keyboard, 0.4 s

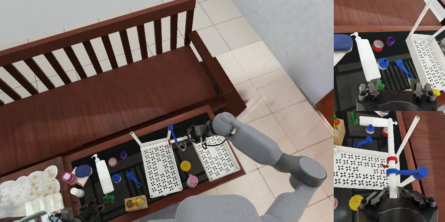R 72 1185 424, -54 84 8, -25 -25 93, 15. L -341 1253 130, 27 76 60, 94 -35 1, 66. Camera 1461, -1 90 44, 100 1 0

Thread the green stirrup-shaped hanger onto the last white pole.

R> x15 L> a1 f57 k3 j9
